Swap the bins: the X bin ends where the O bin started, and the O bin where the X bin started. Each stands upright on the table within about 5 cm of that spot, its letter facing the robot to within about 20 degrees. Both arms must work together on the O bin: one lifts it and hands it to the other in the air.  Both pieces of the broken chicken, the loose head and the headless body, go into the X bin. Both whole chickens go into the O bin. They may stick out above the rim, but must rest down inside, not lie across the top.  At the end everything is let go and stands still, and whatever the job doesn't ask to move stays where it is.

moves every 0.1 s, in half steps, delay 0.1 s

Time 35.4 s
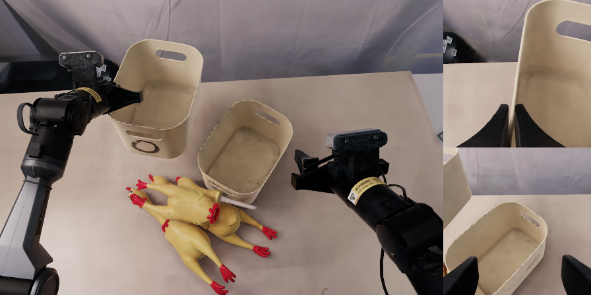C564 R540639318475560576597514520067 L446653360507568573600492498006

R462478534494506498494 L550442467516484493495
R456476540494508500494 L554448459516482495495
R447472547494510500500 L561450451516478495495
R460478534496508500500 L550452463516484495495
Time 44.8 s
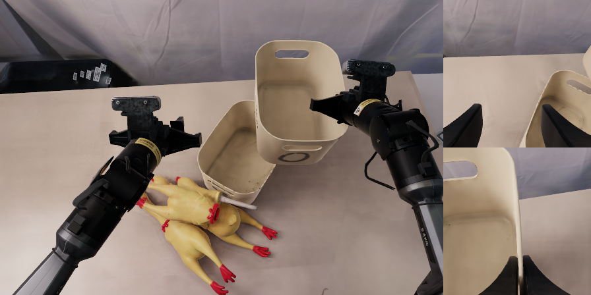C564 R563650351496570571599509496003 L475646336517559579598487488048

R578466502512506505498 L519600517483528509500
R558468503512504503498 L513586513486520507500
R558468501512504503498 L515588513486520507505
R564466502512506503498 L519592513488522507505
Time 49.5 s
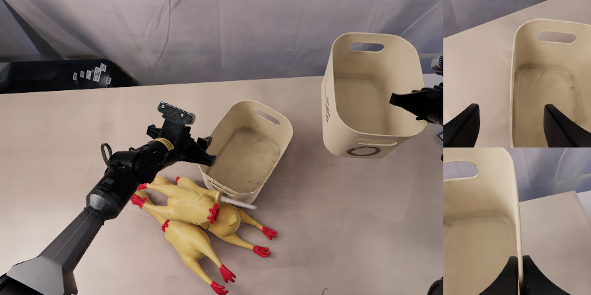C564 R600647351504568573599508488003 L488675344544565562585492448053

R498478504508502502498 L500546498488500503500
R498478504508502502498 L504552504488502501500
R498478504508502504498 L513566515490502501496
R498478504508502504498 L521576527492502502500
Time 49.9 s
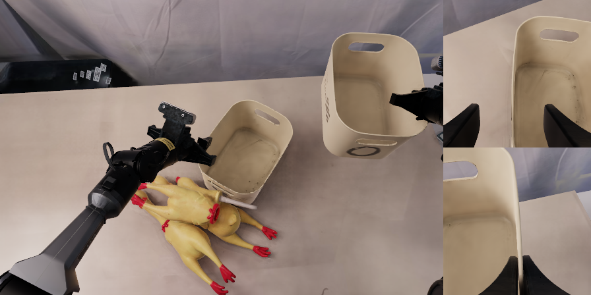C564 R600647351504568573599508488003 L489678345544566561585491448052

R498478504508502502498 L526584535492500502494
R498478504508502502498 L530588540492500502500
R498478504508502504498 L532584536492502502500
R498478504508502504498 L530578532492502502500
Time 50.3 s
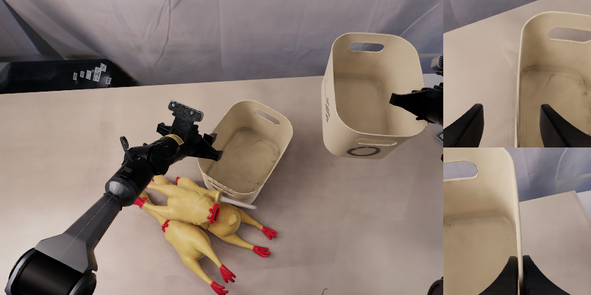C564 R600647351504568573599508488003 L492686352543566562586492449046

R498478504508502502498 L525568525492502502500
R498478504508502502498 L523562521492502502500
R498478504508502504498 L515554513490502501500
R498478504508502504498 L512548507490502501500
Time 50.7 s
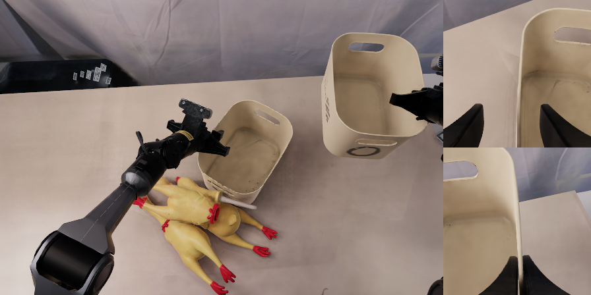C564 R600647351504568573599508488003 L497693358543566562585492449046

R498478504508502502498 L506542498490502501460
R498478504508502502498 L502538492490502501460
R498478504508502504498 L501538490490502501470
R498478504508502504498 L501538490490502501490
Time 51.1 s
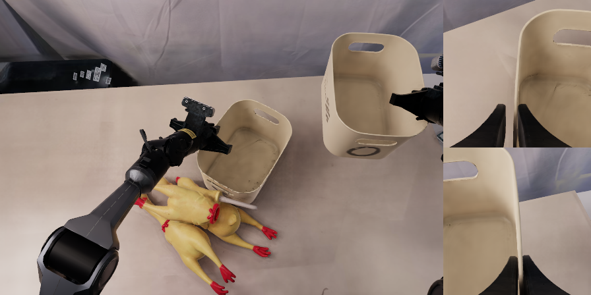C564 R600647351504568573599508488003 L498693358544566562585492448003

R498478504508502502498 L499538490490500501500
R500478504508502502498 L499538490490500501500
R498478504508502504498 L497538490490500501500
R498478504508502504498 L497524490490502503498
R500478504508502502498 L497508490490502503498
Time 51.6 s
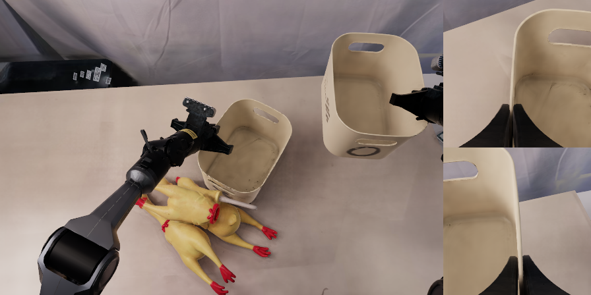C564 R600647351504568573599508488003 L498693358544566562585491449003

R500478504508502502498 L488478499490498501498
R498478504508502502498 L479450511492494500498
R498478504508502502498 L462444528494486496498
R498478504508502504498 L447444545497478490498
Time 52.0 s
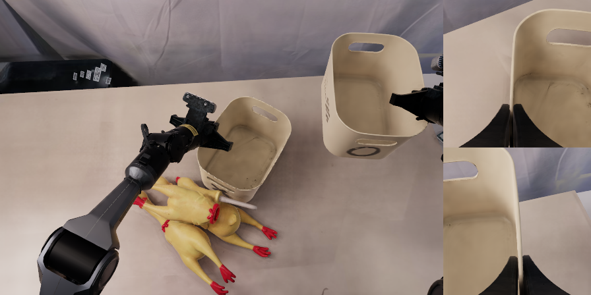C564 R600647351504568573599508488003 L496688360541568561586493450003

R498478504508502504498 L441454549497476490498
R500478504508502502498 L431470544497474490498
R498478504508502502498 L424488538494474492498
R498478504508502504498 L422500534492474492498
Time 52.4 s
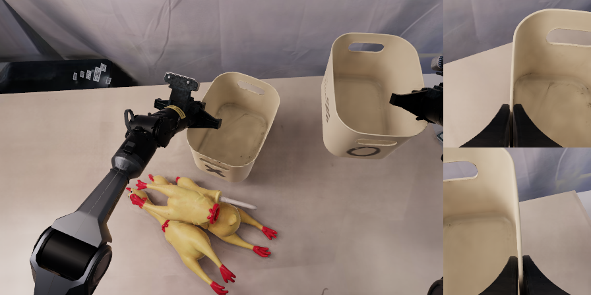C564 R600647351504568573599508488003 L486679369536564568592490461003

R498478504508502504498 L414504525492476494498
R498478504508502502498 L411506517494476494498
R500478504508502502498 L409508511494476496498
R498478504508502504498 L408508503494476496498
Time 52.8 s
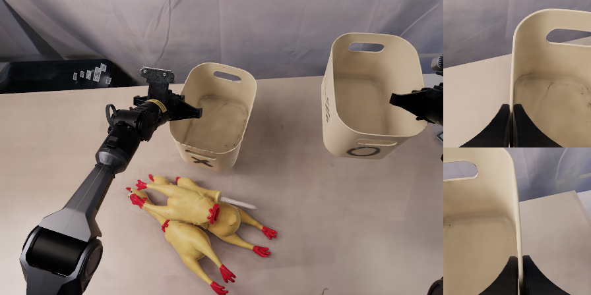C564 R600647351504568573599508488003 L475679372528565570595489472003

R498478504508502504498 L406502503496478496498
R498478504508502502498 L406502501496478496498
R498478504508502502498 L404502501498478496498
R500478504508502504498 L404502501498478498498
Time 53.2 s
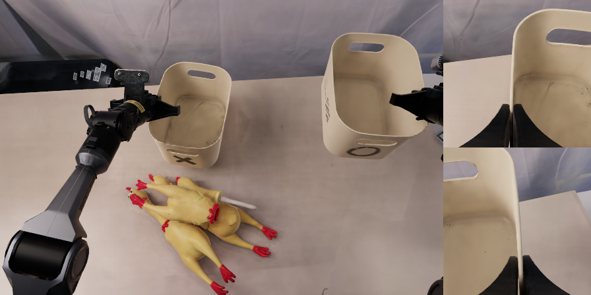C564 R600647351504568573599508488003 L458680372519567572598489484003

R498478504508502504498 L406502501498478498498
R500478504508502502498 L406502503496476498498
R500478504508502502498 L406500505496476498498
R498478504508502502498 L406500505496476498498
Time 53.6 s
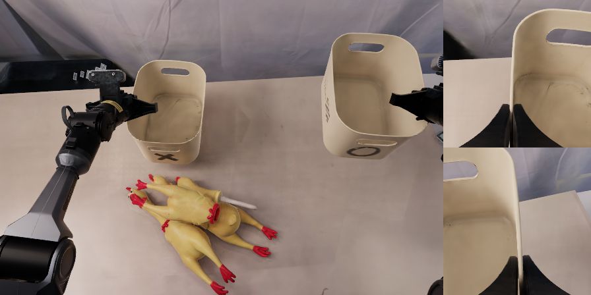C564 R600647351504568573599508488003 L443680373509567573599491496003

R498478504508502502498 L404502503496478498498
R498478504508502504498 L404502501496478498498
R498478504508502504498 L408502501496478496498
R500478504508502502498 L436502500496484496498
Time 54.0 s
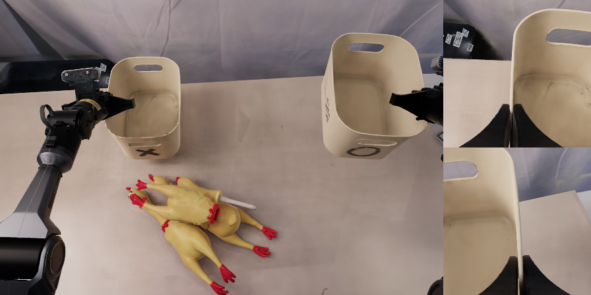C564 R600647351504568573599508488003 L429680374501568573600492505003

R498478504508502502498 L444504499496484496498
R498478504508502502498 L448508497496486496498
R500478504508502504498 L448514497496486494498
R498478506508502504498 L450514497496486494498
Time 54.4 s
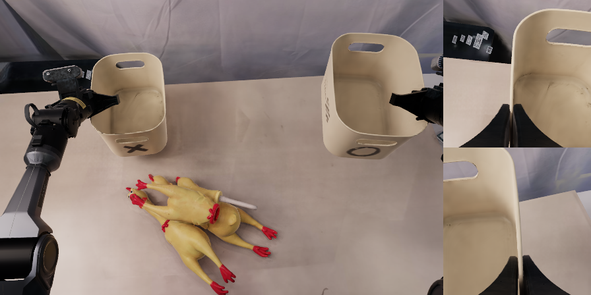C564 R600647351504568573599508488003 L420678374496567574599493512003

R498478504508502502498 L456514498496488494498
R500478504508502502498 L468514498496490496498
R500478504508502502498 L474514499496492496498
R498478504508502504498 L476514499496492496498
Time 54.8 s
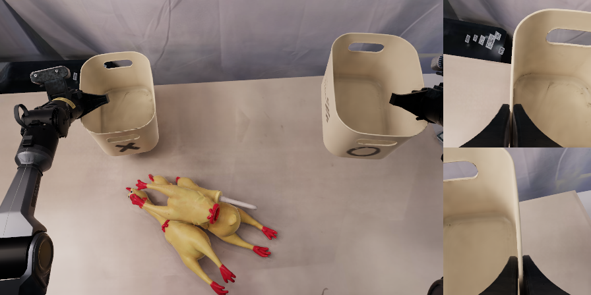C564 R600647351504568573599508488003 L414678374492567573598493517003

R498478504510502503498 L476514499496492494498
R500478504508502502498 L474514499496492494498
R500478504508502502498 L474514499494492494498
R498478504508502502498 L480514499494494494498
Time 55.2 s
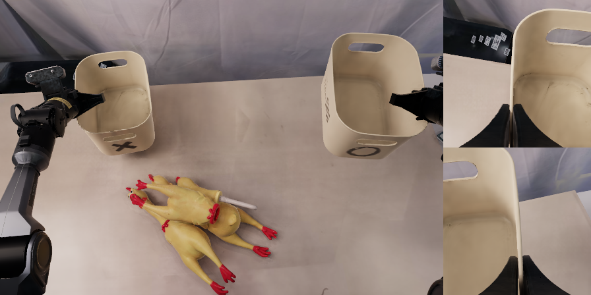C564 R600647351504568573599508488003 L411678374490567573598493520003

R498478504510502503498 L488514497496496494498
R500478504508502504498 L492514498496496494498
R500478504508502502498 L494514498496496496498
R498478504508502502498 L496514498496496494498
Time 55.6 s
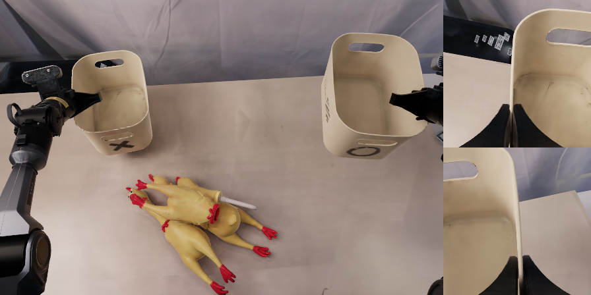C564 R600647351504568573599508488003 L410678374490568573598493521003

R498478504508502504498 L496514498496496494498
R498478504508502504498 L496516498496498494498
R500478504508502502498 L496516498496498494498
R500478504508502502498 L496516498496498496498
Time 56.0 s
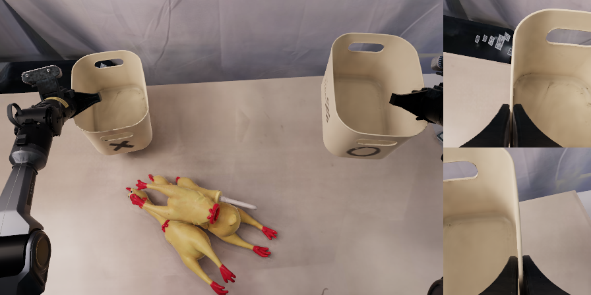C564 R600647351504568573599508488003 L410678374490568573598493521003

R500478504508502502498 L496514498496498496498
R498478504510502503498 L496514498496498494498
R500478504508502504498 L496514498496496494498
R500478504508502502498 L496514498496498496498
R500478504508502502498 L496516498496496494498
R500480504508502502498 L496514498496498496498
